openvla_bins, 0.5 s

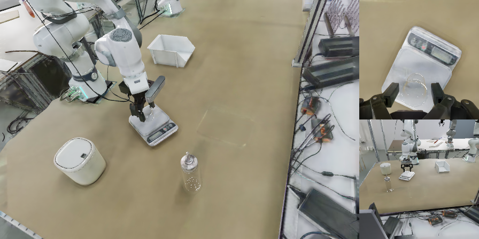R -138 -26 922, 12 65 75, -40 72 -56, 63. Camera 731, -11 -65 -75

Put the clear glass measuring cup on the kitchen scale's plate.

120 81 75 128 128 128 255
